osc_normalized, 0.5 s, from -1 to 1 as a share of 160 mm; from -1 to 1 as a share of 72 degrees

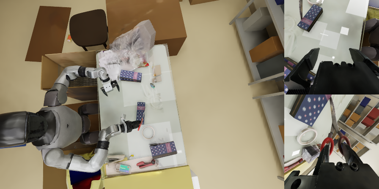R 403 -45 144, 88 9 -47, 35 55 76, 31. L 243 185 110, 15 -62 -77, -97 -26 2, 81. Camera 428 -10 933, 2 19 -98, 99 -12 0

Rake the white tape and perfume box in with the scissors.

[-0.247, -0.047, 0.001, 0.001, -0.001, 0.119, 1.00, 0.000, 0.000, 0.000, 0.000, 0.000, 0.000, -1.00]
